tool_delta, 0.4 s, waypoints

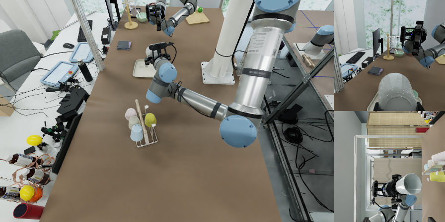R -53 575 1078, -5 1 -100, 1 100 1, 86. L -67 622 815, -25 39 89, 96 -3 28, 61. Camera 1013, 0 82 57, 100 -1 0

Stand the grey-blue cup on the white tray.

R500500500500500500501 L580535585462544511460
